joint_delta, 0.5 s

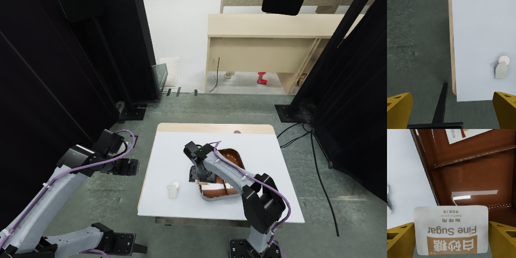R joints 41 106 84 -68 0 42, 257 -88 110, 1 -1 -100, -2 -100 1, 67. L joints -21 72 79 -77 -6 -17, 246 236 249, 36 -3 -93, -4 -100 1, 80. Camera -46 -70 870, 63 4 -78, 4 -100 -2

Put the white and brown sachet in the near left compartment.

R437405232803557316495 L241625416608418128489
